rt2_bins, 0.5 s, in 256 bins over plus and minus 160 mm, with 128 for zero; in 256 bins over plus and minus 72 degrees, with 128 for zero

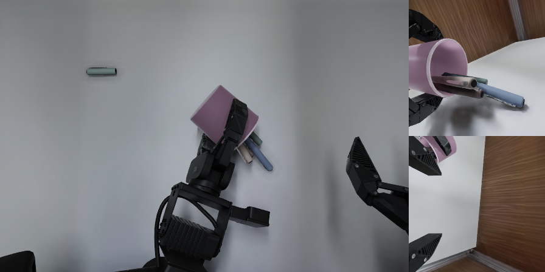R 378 -229 231, 82 11 -56, 14 -99 1, 108. L 438 -7 76, 91 -27 -30, -17 43 -89, 88. Camera 301 14 702, 14 4 -99, 0 -100 -4

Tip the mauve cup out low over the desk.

0 128 128 128 128 128 128 0 127 123 133 151 122 122 143
